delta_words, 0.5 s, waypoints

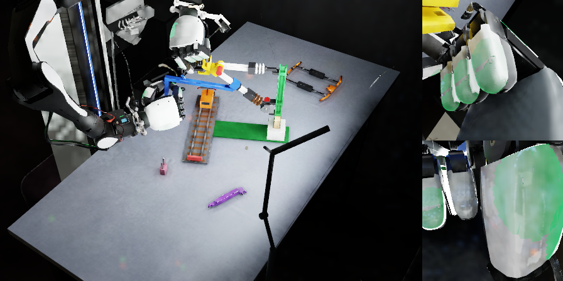R -130 886 1138, 14 -44 89, -99 -6 13, 12, tips 34 90 71, 35 53 75, 22 75 8, 38 73 -4, 53 71 -16. L -57 815 1125, -20 98 5, -16 2 -99, 12, tips 28 -92 77, 26 -53 78, 19 -74 16, 36 -73 4, 52 -73 -7. Camera 1044, 0 70 71, 100 0 0

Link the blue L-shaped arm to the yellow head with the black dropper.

R right 0 tipaway 0 close 12t500500500i500500500 L left 2 down 8 cw 1 tipright 3 close 10t500500500i500500500
